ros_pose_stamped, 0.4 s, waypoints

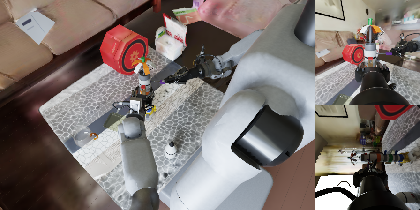R 389 -62 295, 52 85 -1, 0 -1 -100, 10. L 463 -16 245, 48 -83 -29, -86 -50 0, 56. Camera 28 449 992, 36 -46 -82, -79 -62 0
right_pose: {position: {x: 0.3887, y: -0.0623, z: 0.2951}, orientation: {x: -0.685, y: 0.189, z: -0.192, w: 0.677}}
right_gripper: {position: 0.0097}
left_pose: {position: {x: 0.4628, y: -0.0163, z: 0.2447}, orientation: {x: 0.695, y: -0.401, z: 0.518, w: 0.296}}
left_gripper: {position: 0.0560}

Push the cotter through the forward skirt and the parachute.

right_pose: {position: {x: 0.3976, y: -0.0587, z: 0.2964}, orientation: {x: -0.684, y: 0.188, z: -0.192, w: 0.678}}
right_gripper: {position: 0.0000}
left_pose: {position: {x: 0.4616, y: -0.0164, z: 0.2428}, orientation: {x: 0.697, y: -0.402, z: 0.515, w: 0.296}}
left_gripper: {position: 0.0145}
